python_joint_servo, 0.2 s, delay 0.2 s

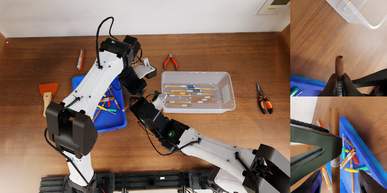R joints 53 87 43 13 15 91, 298 61 149, 71 48 -51, -34 -41 -85, 42. L joints -24 116 109 -83 23 27, 330 36 161, -20 -35 -92, -72 -58 37, 7. Camera 67 30 794, 37 -2 -93, -3 -100 1
right.servo_j([0.918, 1.526, 0.745, 0.229, 0.270, 1.581])
right.gripper.move(0.042)
left.servo_j([-0.423, 2.027, 1.894, -1.441, 0.396, 0.466])
left.gripper.move(0.007)

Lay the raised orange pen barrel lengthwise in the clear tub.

right.servo_j([0.917, 1.520, 0.749, 0.231, 0.262, 1.579])
right.gripper.move(0.000)
left.servo_j([-0.422, 2.023, 1.885, -1.439, 0.398, 0.464])
left.gripper.move(0.000)
